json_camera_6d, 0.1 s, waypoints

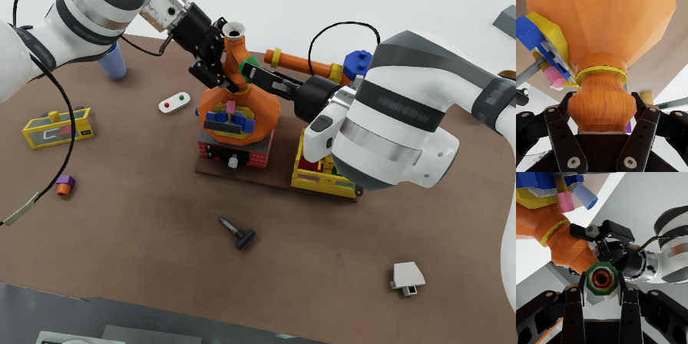R -5 -180 596, -75 -49 45, -55 7 -83, 36. L -35 -199 690, 67 51 54, 30 -85 43, 73. Camera 763, 1 -46 -89
{"right": {"position": [-0.005, -0.180, 0.596], "rotation": [-0.374, 0.869, 0.324, -0.550, 0.074, -0.832], "gripper": 0.036}, "left": {"position": [-0.035, -0.199, 0.690], "rotation": [-0.680, 0.125, 0.723, 0.300, -0.851, 0.430], "gripper": 0.073}}

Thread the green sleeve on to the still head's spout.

{"right": {"position": [-0.011, -0.190, 0.599], "rotation": [-0.381, 0.868, 0.318, -0.546, 0.066, -0.835], "gripper": 0.000}, "left": {"position": [-0.035, -0.199, 0.690], "rotation": [-0.683, 0.124, 0.720, 0.302, -0.850, 0.432], "gripper": 0.033}}
